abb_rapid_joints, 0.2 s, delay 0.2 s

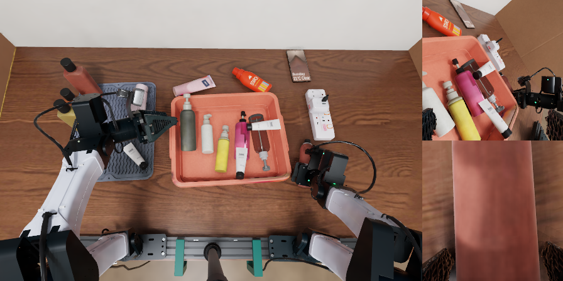R joints -14 78 16 1 -3 -2, 247 -310 19, 48 -10 -87, -19 -98 0, 69. L joints 7 79 48 -10 71 -10, 328 142 241, 38 -90 -22, -53 -41 75, 82. Camera 53 30 802, 36 -1 -93, 1 -100 2
T_ROB_R: MoveAbsJ [-13.6,77.9,16.4,1.2,-3.4,-2.4], vmax, fine, tool0;
T_ROB_R: g_MoveTo 69.5;
T_ROB_L: MoveAbsJ [7.0,79.3,47.7,-10.2,71.1,-9.8], vmax, fine, tool0;
T_ROB_L: g_MoveTo 81.9;

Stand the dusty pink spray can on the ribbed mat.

T_ROB_R: g_MoveTo 68.5;
T_ROB_L: MoveAbsJ [6.3,80.5,47.6,-9.5,71.1,-10.8], vmax, fine, tool0;
T_ROB_L: g_MoveTo 82.4;
